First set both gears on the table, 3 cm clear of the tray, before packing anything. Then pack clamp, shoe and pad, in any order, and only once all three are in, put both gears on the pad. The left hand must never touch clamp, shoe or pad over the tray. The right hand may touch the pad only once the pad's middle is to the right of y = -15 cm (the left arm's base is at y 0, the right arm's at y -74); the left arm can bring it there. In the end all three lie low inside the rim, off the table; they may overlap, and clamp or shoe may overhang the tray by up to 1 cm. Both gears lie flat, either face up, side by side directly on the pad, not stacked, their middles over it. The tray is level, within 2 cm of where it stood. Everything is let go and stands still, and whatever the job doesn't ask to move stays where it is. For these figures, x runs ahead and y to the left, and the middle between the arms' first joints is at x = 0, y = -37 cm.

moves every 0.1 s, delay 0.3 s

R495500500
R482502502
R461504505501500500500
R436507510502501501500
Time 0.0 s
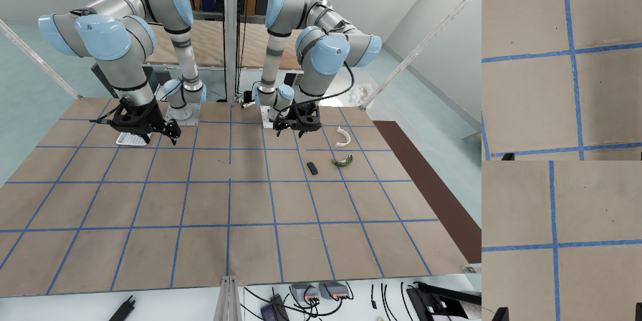C560 R435611328495599490400495500089 L557617347504600502400504506088

R411509518
R389513528503501501500
R372517541503501501500
R398514536503501500500
R392517547503501500500
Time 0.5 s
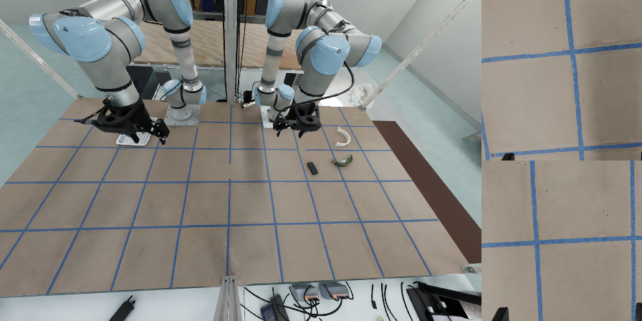C560 R418613330494600492400494500089 L557617347504600502400504506088

R388520561503502500500
R411516551
R404520566503501499500
R402524580503501499500
R423520567
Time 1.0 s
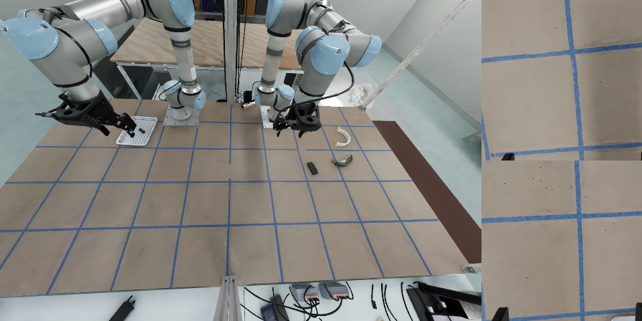C560 R381619345494600496400494501089 L557617347504600502400504506088

R421525581502501498500
R425529592502502498500
R427534605502502498500
R445528586
R452530589501502498500
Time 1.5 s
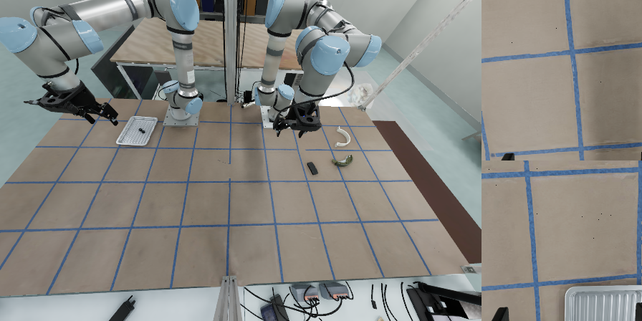C560 R358625365495600499400495502089 L557617347504600502400504506088

R461532590
R467535593500501497500
R474536592500501497500
R481535584
R488532572
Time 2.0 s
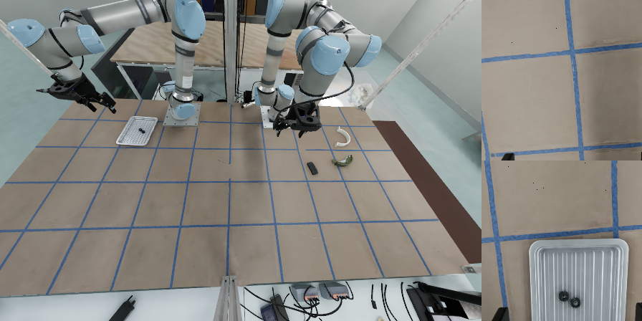C560 R340636396498600500400498504089 L557617347504600502400504506088

R493526558500501498500
R497519542
R499512526
R500507515
R500504507
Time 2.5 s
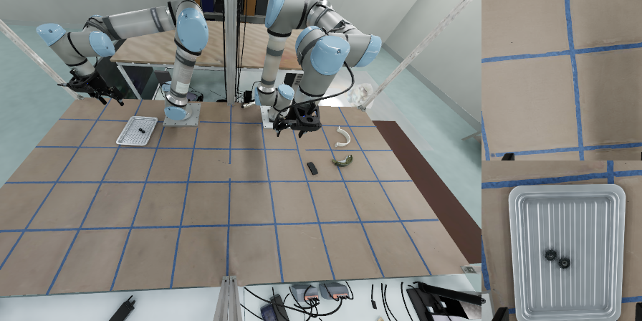C560 R336644415500600500400500504089 L557617347504600502400504506088

R500502504
hold
hold
hold
hold
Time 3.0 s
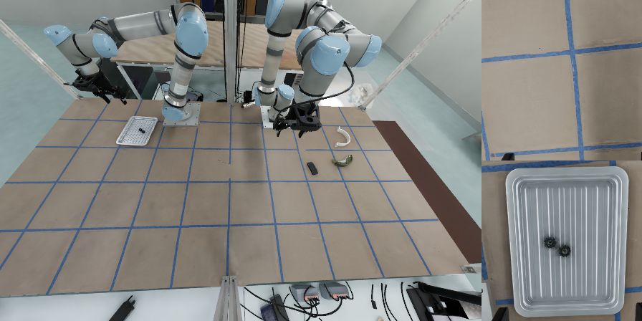C560 R335646419501600501400501505089 L557617347504600502400504506088

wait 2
R499506499500498500500
R495521498500492500500
R492544497500483500500
R491569495500473500500
R495589495500464500500
R502603496500458500500
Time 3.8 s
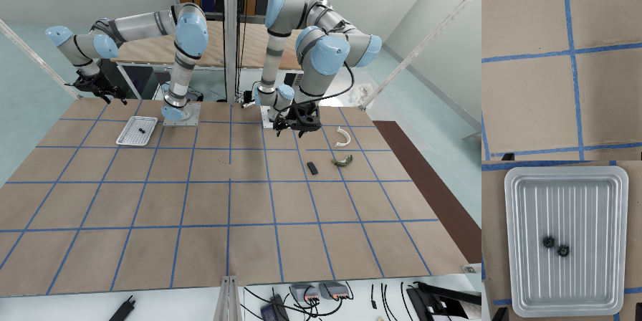C560 R335649419500600500400500501089 L557617347504600502400504506088

R512606497500455500500
R520601499500456500500
R525586500500461500500
R523565501500470500500
R518542501500480500500
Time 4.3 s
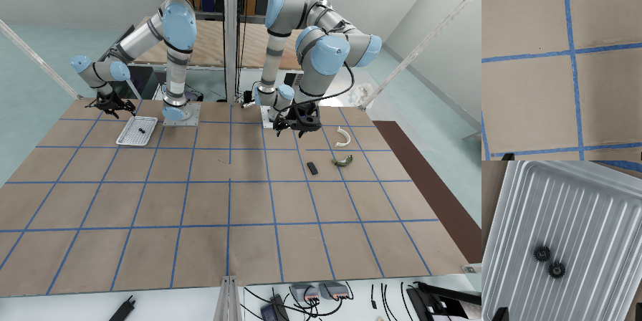C560 R334677418500600500407500463089 L557617347504600502400504506088

R512524501500488500500
R507513500500494500500
R503506500500497500500
R502503500
hold
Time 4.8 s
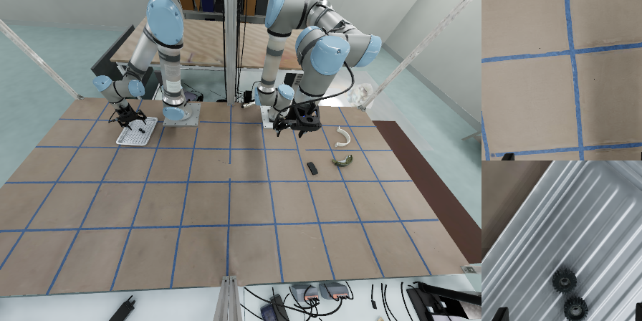C560 R340692418500600500419500441089 L557617347504600502400504506088

hold
hold
hold
hold
R501504498500496500460
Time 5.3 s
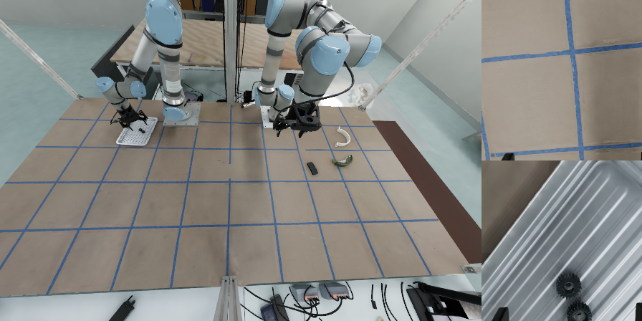C560 R340693418500600500420500440089 L557617347504600502400504506088

R503508496500493500460
R503512496500492500460
R503515496500492500490
R502517497500494500460
R501517498500496500474
R501513499500498500488
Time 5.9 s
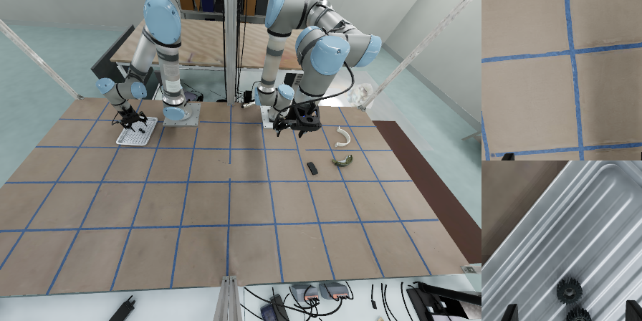C560 R341695417500600500424500436064 L557617347504600502400504506088

R501510500500499500489
R500508500
R500505500
R500503500
R500502500500500500462
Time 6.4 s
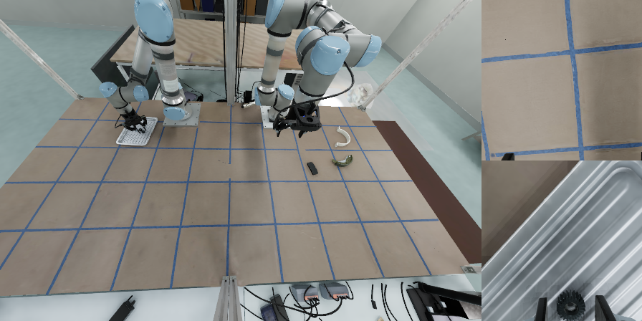C560 R341699417500600500426500433038 L557617347504600502400504506088

R500500500500500500462
R500500500500500500462
hold
R500496500500500500473
R500493500500500500479
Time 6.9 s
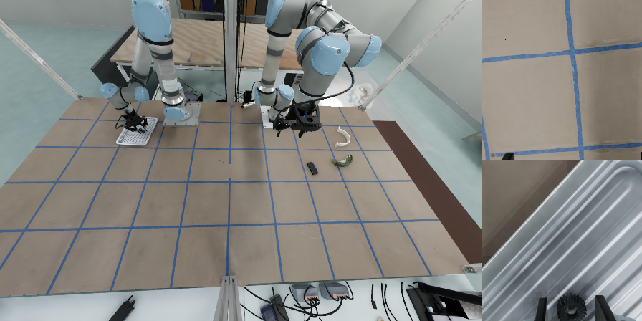C560 R341700417500600500426500433024 L557617347504600502400504506088

R500489500500500500479
R499485500500500500479
R499483500
R498482500
R498482500
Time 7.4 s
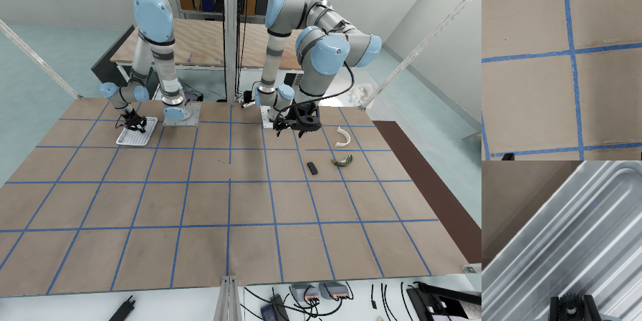C560 R342699417500600500426500433021 L557617347504600502400504506088

R498482500
R499486500
R499490500
R499494500
R499496500
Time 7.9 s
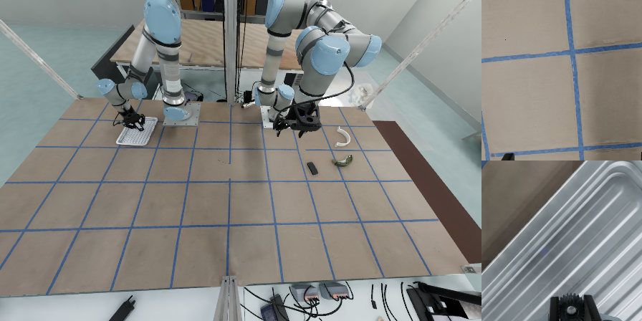C560 R341693417500600500426500433021 L557617347504600502400504506088

R499497500
R499498500
hold
hold
hold
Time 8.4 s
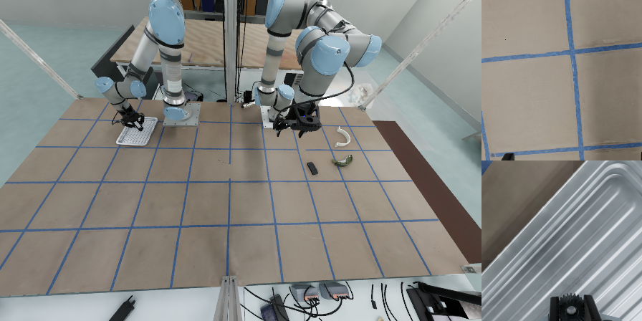C560 R341692417500600500426500433021 L557617347504600502400504506088

hold
R503501496
R512501485
R526502470
R542502456
R558503446
R569503443
R575503446
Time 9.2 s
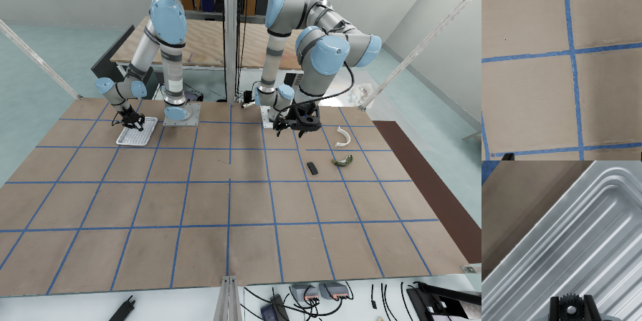C560 R346692411500600500426500433021 L557617347504600502400504506088

R572502454
R559502466
R540501479
R524501488
R513501494
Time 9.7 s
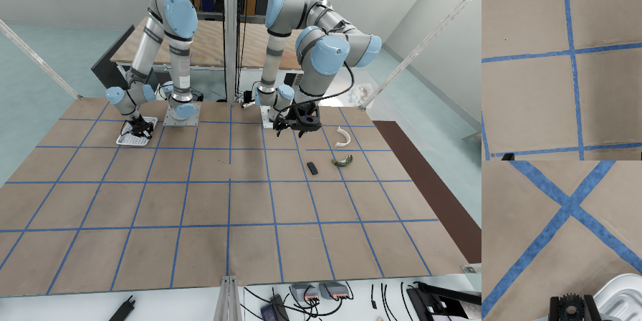C560 R367693396500600500426500433021 L557617347504600502400504506088

R506500497
R503500499
hold
hold
hold
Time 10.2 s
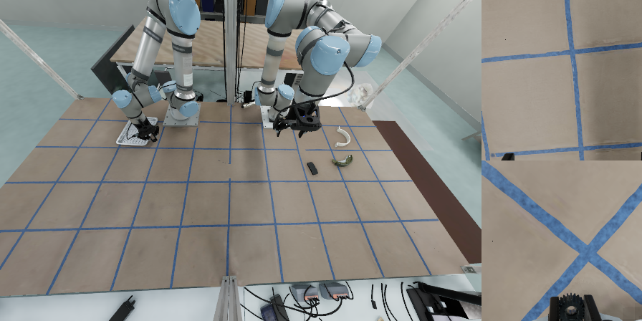C560 R371693394500600500426500433021 L557617347504600502400504506088

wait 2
R500505500
R500509500
R500513500
R501517501
R501518501
R501517501
R500514500
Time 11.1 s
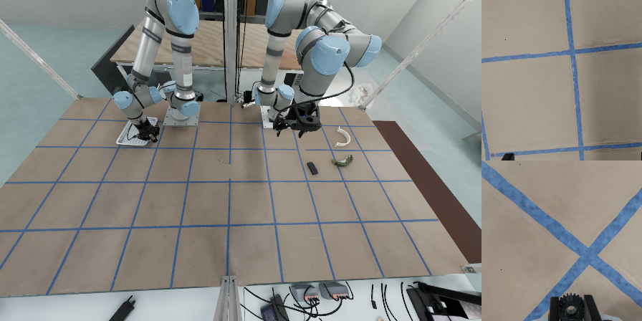C560 R371695393500600500426500433021 L557617347504600502400504506088

R500511500
R500509500
R501506500
R501504501
R501503501500500500514
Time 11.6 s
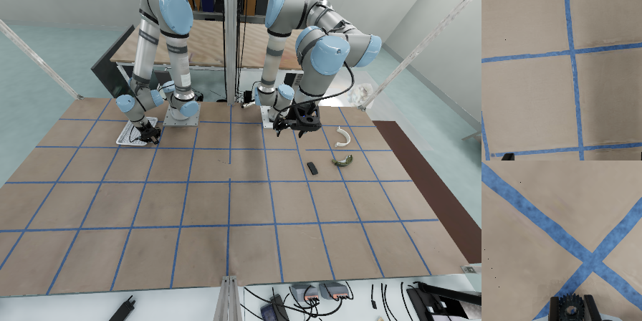C560 R371699393500600500426500433021 L557617347504600502400504506088

R501502501500500500512
R500498501500500500512
R500495500500500500512
R500489500500500500516
R500484500
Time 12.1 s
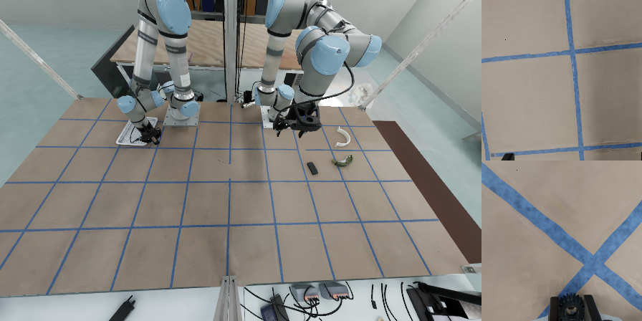C560 R371700394500600500426500433022 L557617347504600502400504506088

R499480499500500500505
R499478500500500500505
R499483500
R499488500
R499493500
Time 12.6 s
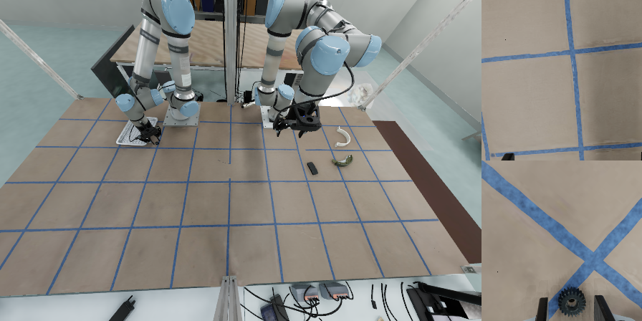C560 R371696394500600500426500433038 L557617347504600502400504506088

R499496499
R499497499
R499498499
hold
hold
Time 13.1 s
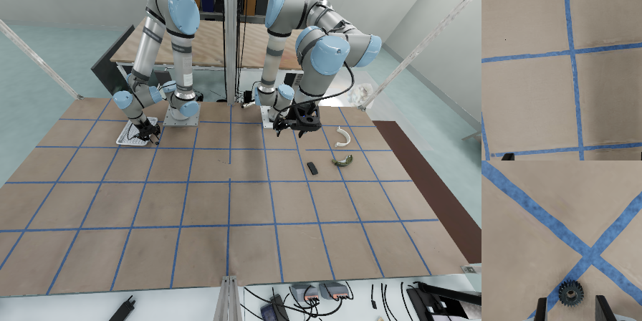C560 R371693394500600500426500433038 L557617347504600502400504506088

hold
R495501502500503500500
R482501508500509500500
R464501517500519500500
R445501530500530500500
R430501543500540500500
R421500555500547500500
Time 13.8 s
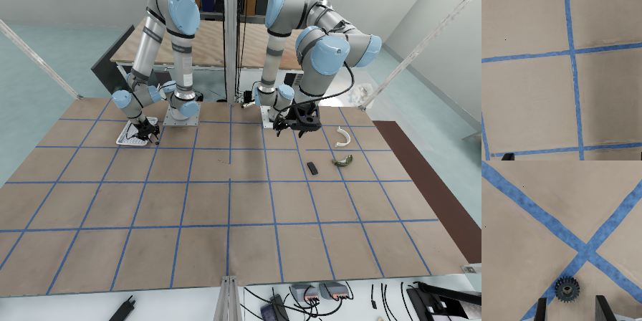C560 R369693395500600500423500436038 L557617347504600502400504506088

R421500565500550500500
R427500569500549500500
R439500566500544500500
R455500554500534500500
R472500537500523500500
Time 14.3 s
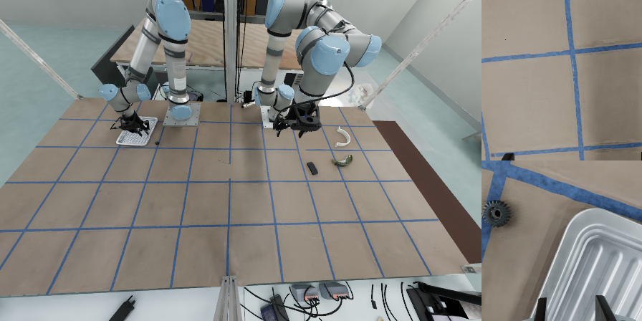C560 R347693409500600500403500475038 L557617347504600502400504506088

R484501522499514500500
R492501511499507500500
R497501505499503500500
R499501502
hold
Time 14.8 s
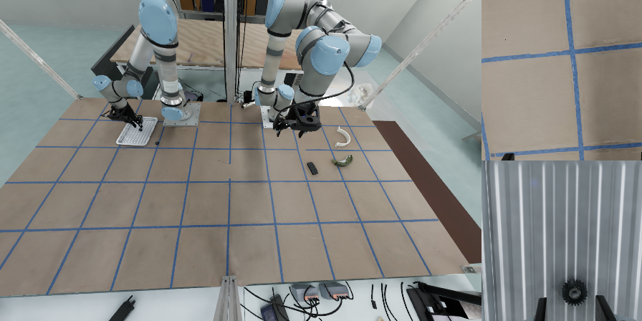C560 R335693422500600500400500504038 L557617347504600502400504506088

hold
hold
hold
hold
hold
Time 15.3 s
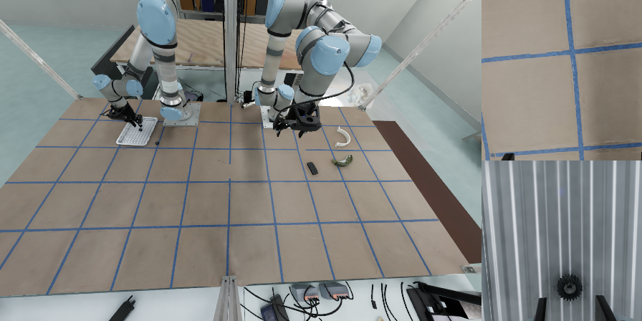C560 R335693422500600499400500505038 L557617347504600502400504506088

R499504498
R498508496
R498513496
R498516496
R499518498
R499518499
R500514499
R500511500
R500508500
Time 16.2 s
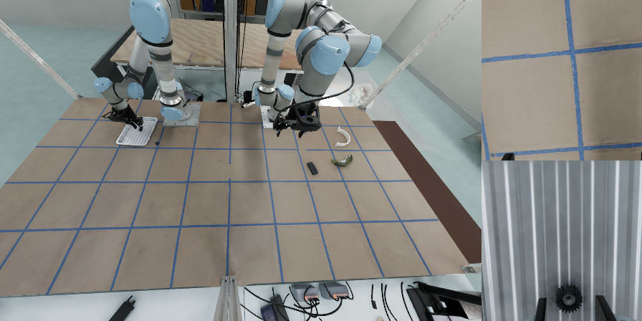C560 R334698421500600499400500505038 L557617347504600502400504506088

R500506500
R500504500
R500502500501500499462
R501501500501500499462
R500500500501500499462
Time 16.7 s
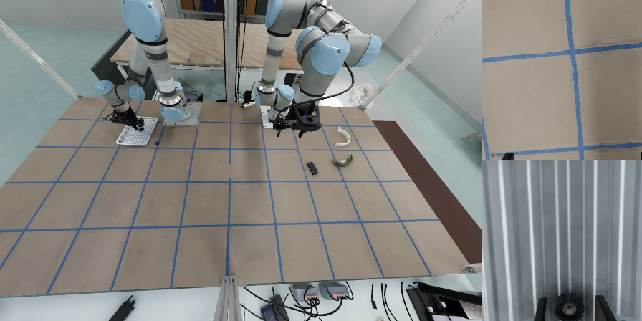C560 R334700421500600499400500505038 L557617347504600502400504506088

hold
R499496500500501500473
R500492500500501500479
R500489500500500501479
R500485500500500501479
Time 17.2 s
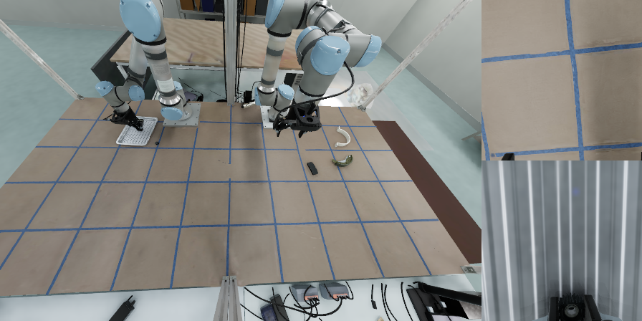C560 R335700421501600500400501505021 L557617347504600502400504506088

R500484500
R500483500
R500482500
R499482500
R499486500
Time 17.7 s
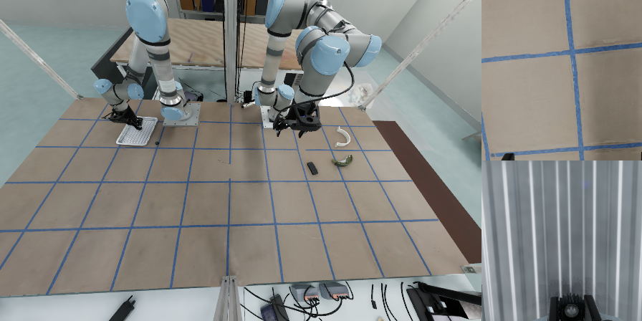C560 R335697421500600501400500505021 L557617347504600502400504506088

R499491500
R500495500
R500497500
hold
hold
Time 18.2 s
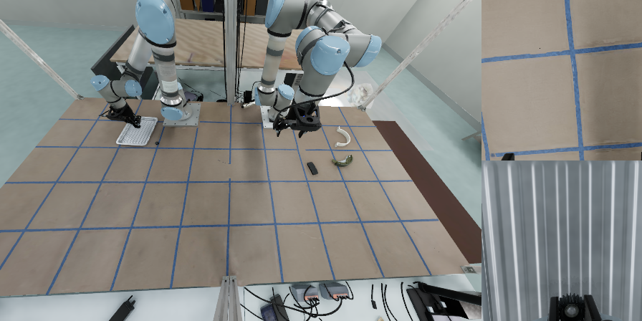C560 R335693421500600501400500505021 L557617347504600502400504506088

hold
R501500495
R506500481
R514500460
R525500437
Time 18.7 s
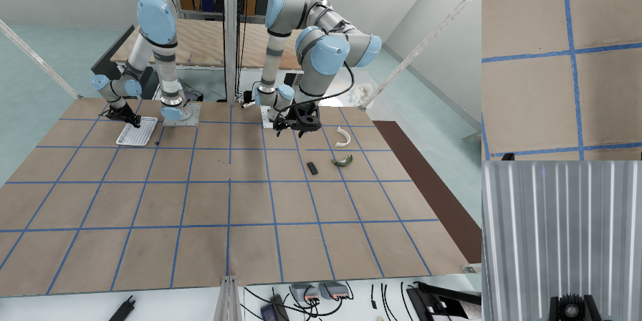C560 R335692421500600500400500505021 L557617347504600502400504506088

R539501417
R554502404
R567503400
R575504405
R574505418
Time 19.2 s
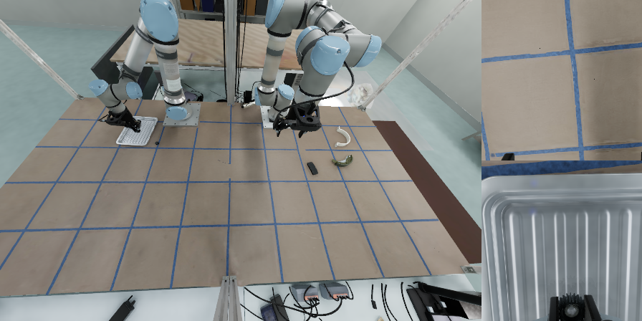C560 R343692402500600500400500505021 L557617347504600502400504506088

R562504439
R543503460
R526502477
R514502488
R507502495
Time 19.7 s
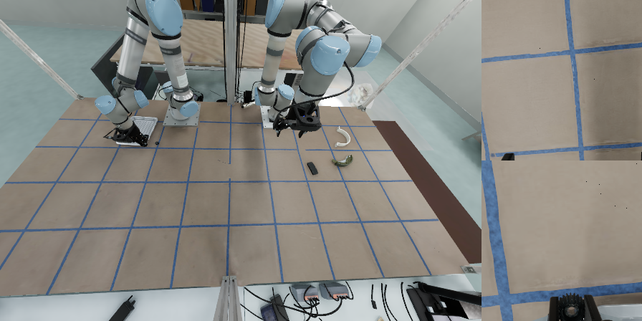C560 R361693380500600500400500505021 L557617347504600502400504506088

R503501498
hold
hold
hold
hold
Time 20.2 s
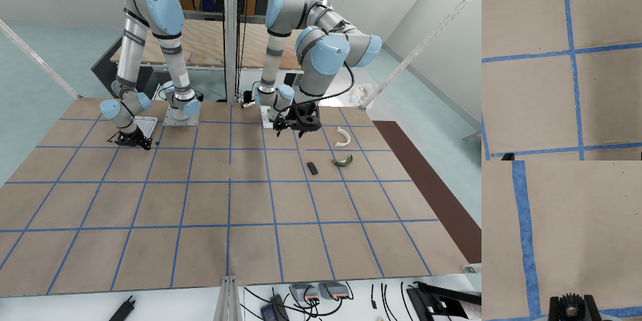C560 R365693377500600500400500505021 L557617347504600502400504506088

R499504500
R499509500
R499513500
R500516501
R501517501
R501517502
R501513501
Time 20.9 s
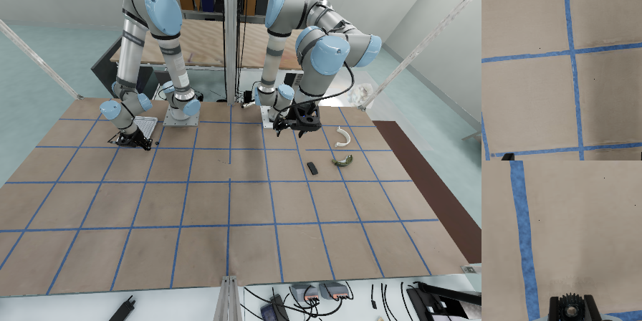C560 R365696377500600500400500505021 L557617347504600502400504506088

R501511501
R501509501
R501506501
R501504501
R501503501500500500514
